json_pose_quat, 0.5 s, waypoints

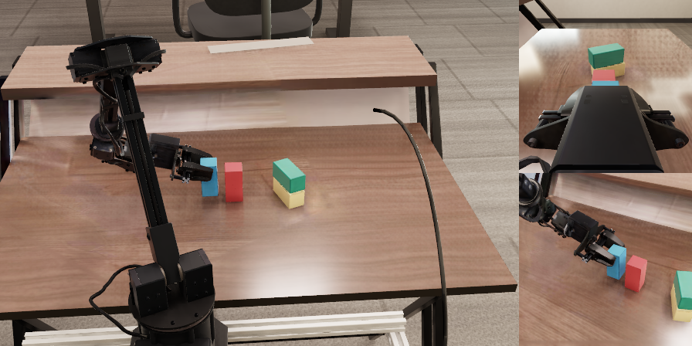R 313 -22 64, 4 -97 -26, -100 -4 0, 27. Camera -522 -89 607, 83 -2 -55, -3 -100 0
{"arm": {"position": [0.313, -0.022, 0.064], "rotation": [0.423, 0.572, -0.549, 0.439], "gripper": 0.027}}

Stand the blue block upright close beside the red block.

{"arm": {"position": [0.316, -0.023, 0.054], "rotation": [0.421, 0.565, -0.550, 0.448], "gripper": 0.000}}
